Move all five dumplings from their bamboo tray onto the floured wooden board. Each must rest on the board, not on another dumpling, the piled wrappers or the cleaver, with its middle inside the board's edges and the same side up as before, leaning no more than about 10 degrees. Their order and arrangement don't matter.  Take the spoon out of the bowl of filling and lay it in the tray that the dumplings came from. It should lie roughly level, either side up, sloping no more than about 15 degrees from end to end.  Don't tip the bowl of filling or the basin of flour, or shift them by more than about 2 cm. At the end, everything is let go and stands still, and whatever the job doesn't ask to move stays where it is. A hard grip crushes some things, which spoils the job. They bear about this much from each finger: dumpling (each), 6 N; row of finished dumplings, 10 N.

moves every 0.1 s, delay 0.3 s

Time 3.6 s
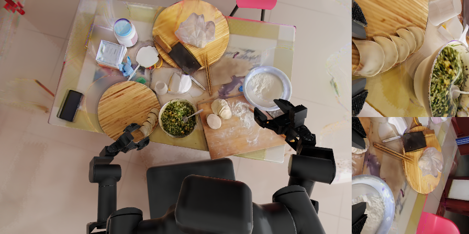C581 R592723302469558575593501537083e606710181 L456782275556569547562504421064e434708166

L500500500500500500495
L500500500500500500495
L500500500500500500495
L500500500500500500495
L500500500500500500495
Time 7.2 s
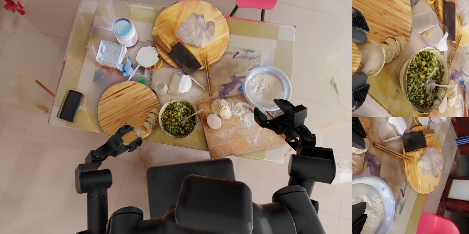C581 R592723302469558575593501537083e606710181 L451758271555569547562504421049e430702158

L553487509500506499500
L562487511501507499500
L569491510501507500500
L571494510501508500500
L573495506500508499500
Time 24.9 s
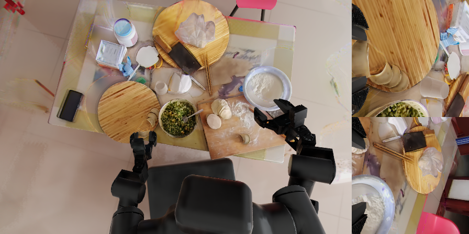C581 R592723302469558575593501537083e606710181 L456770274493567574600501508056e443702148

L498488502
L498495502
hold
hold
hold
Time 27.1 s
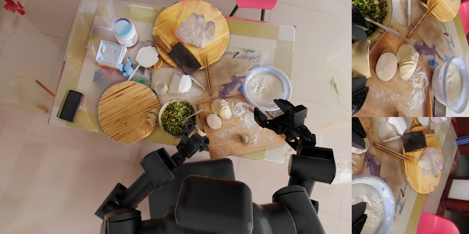C581 R592723302469558575593501537083e606710181 L531752271550569553572501430056e441715189

L567508486500522500500
L560522489500522501500
L555534490500522501500
L536543495501519502500
L523544497501515501500
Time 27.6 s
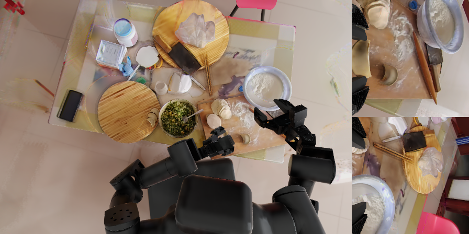C581 R592723302469558575593501537083e606710181 L562754264565569531543500410056e451715210

L511539499500508501500
L506532499
L504519499
L502511497
L503504496
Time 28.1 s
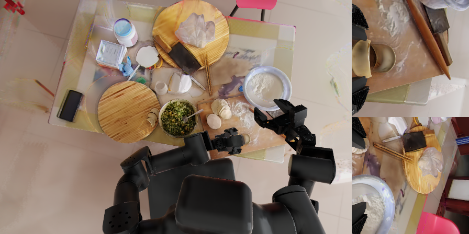C581 R592723302469558575593501537083e606710181 L580774262571569511516500401056e459711225

L502502496
L502501496
L501501496
L501501497
L501500498
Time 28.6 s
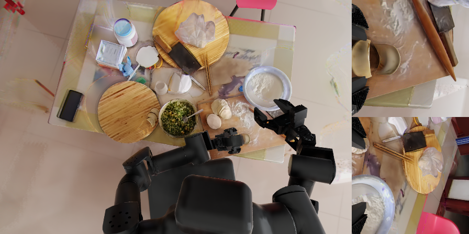C581 R592723302469558575593501537083e606710181 L580778262571569511516500401056e461711224

hold
hold
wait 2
L500500500500500500514
L500500500500500500514
L500500500500500500511
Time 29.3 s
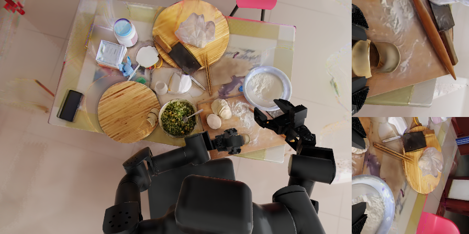C581 R592723302469558575593501537083e606710181 L581778262571569511515500401056e461711224

L500500500500500500505
hold
hold
hold
hold
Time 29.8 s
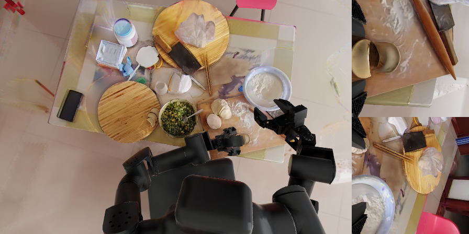C581 R592723302469558575593501537083e606710181 L581778262571569511515500401069e461711224

L497492499
L495485499
L486473502
L479465505501498500500
L465457510502495500500
L454455510502493500500
L443464512501492500500
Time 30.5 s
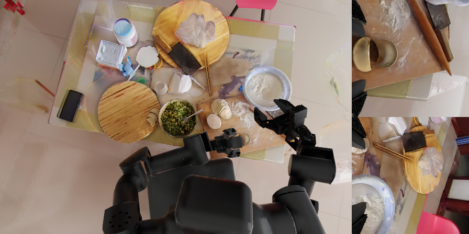C581 R592723302469558575593501537083e606710181 L578770260571569510515499401069e456711224

L438474512501492500500
L433486514501492501490
L432492513501492500490
L431497514501492500491
L431499513501493501500
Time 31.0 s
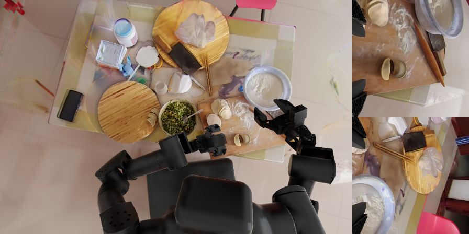C581 R592723302469558575593501537083e606710181 L552753264570569519526501403068e437707218

L431499513501493501500e458474465
L431500513501492501500e462471463
L430501513500492501500
L430500512500493501500
L428501514501492501500
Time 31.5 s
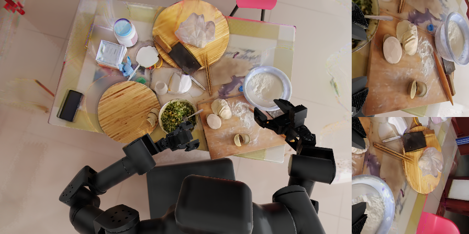C581 R592723302469558575593501537083e606710181 L519751270567569528537502407059e413695204

L428501513501492501500
L428504512500492502500
L429506512500493502500e485464486
L439520512500493501500e495485489
L447533512500493501500
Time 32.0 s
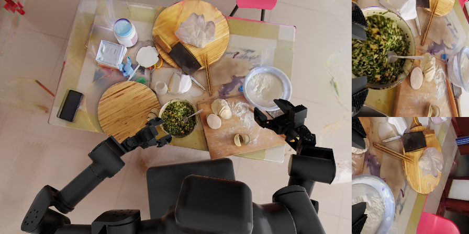C581 R592723302469558575593501537083e606710181 L485751277563568537549503413059e397677191

L467538507500494501500
L482537505500495500500
L494527503
L496518502
L499505504
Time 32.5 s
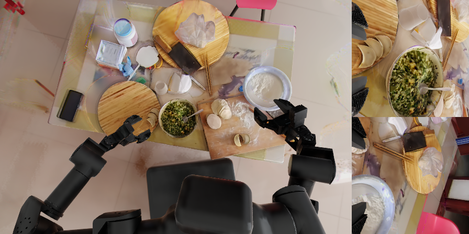C581 R592723302469558575593501537083e606710181 L461761282558569544557505418059e395672187

L499501503
L499499503
L499499502
L499499502
L499499502
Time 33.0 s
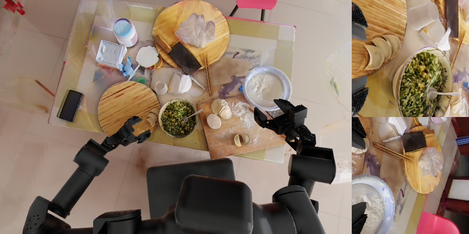C581 R592723302469558575593501537083e606710181 L460770283557569545559503419059e398678186

L499499502
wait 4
L502506502
L505511503
L509518505
L511523508
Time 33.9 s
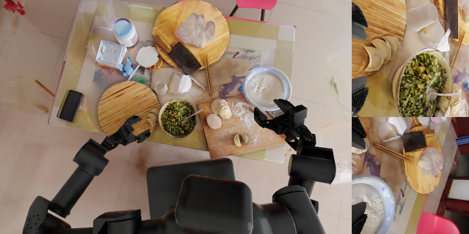C581 R592723302469558575593501537083e606710181 L460770283557568545559504419059e399679187

L511522508
L509519507
L506512505
L505508503
L502503502
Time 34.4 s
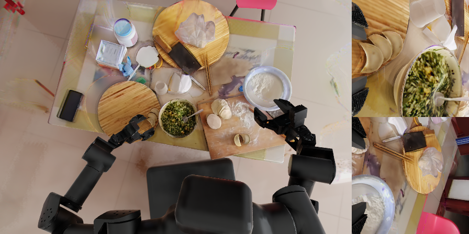C581 R592723302469558575593501537083e606710181 L464779286557569545559504419059e404688189

hold
hold
hold
L500500500500500500483
L500500500500500500483
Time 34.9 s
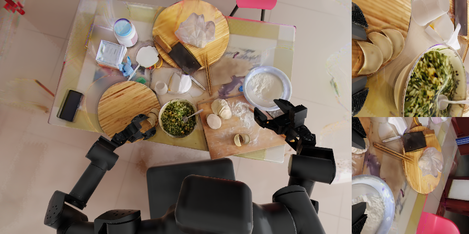C581 R592723302469558575593501537083e606710181 L465782287557569545559504419059e406691190

L500500500500500500487
L500500500500500500494
hold
hold
hold
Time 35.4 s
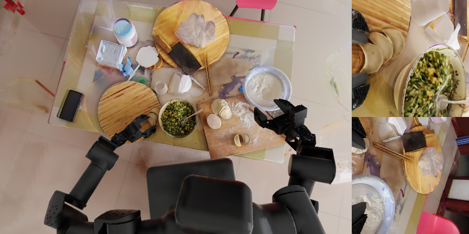C581 R592723302469558575593501537083e606710181 L465782287557568545559504419046e406691190

L498496499
L497492497
L492484495
L490479493
L488472493
L488467491
L490466494
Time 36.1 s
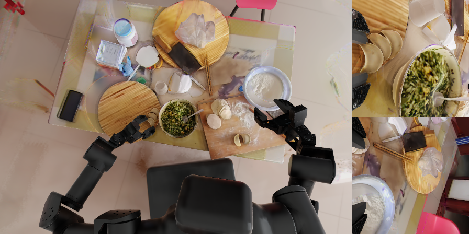C581 R592723302469558575593501537083e606710181 L464777286558568545559503419045e403687189

L494468496
L498474497
L498480498
L499491499
L499498500e500500497
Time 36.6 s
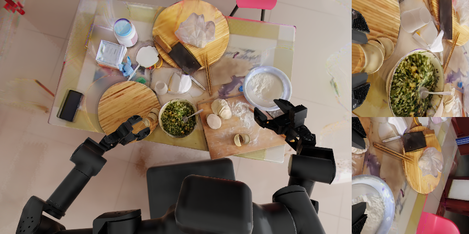C581 R592723302469558575593501537083e606710181 L460762284557568545559504420045e396673187

hold
hold
hold
hold
hold
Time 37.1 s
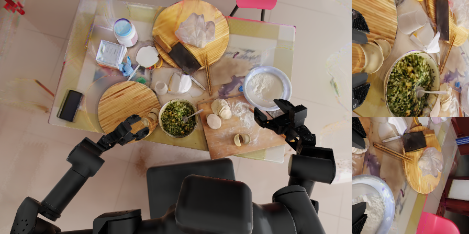C581 R592723302469558575593501537083e606710181 L459758284557568545559504420045e395670186

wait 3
L509496498500501500500
L517493496500502500500
L529488495501504500500
L537487493500505500500
L550487490500506500500
L558488489500507500500
L565492487500508499500
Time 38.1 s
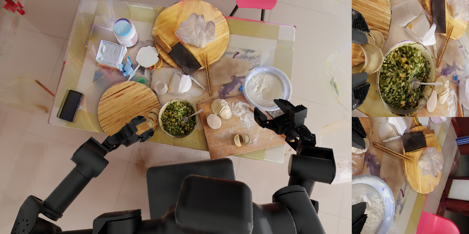C581 R592723302469558575593501537083e606710181 L468755281559569542556503417045e395672187

L566495487501508499500
L567497486500508499500
L568497486500508499500e534543518
L568497487500508499500e538541521
L568497485500508499500
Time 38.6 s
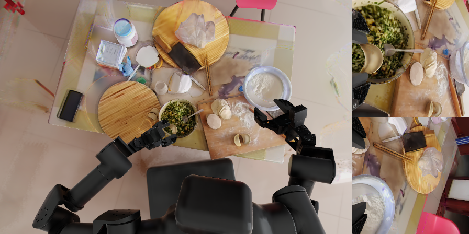C581 R592723302469558575593501537083e606710181 L497753273563570534545503411045e404686192

L567498485500509499500
L567498485500509499500
L566503485500508500500
L566507485500508500500
L560521487500509500500
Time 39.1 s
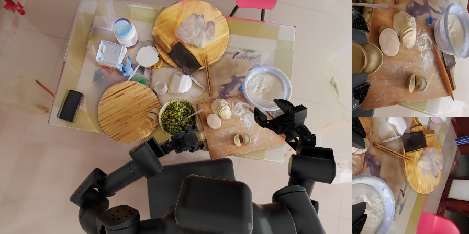C581 R592723302469558575593501537083e606710181 L531752266568569524532501405045e423704203

L553534490500508500500
L536542492499507501500e528508505
L525543494499506500500e521506501
L512539498
L506533497
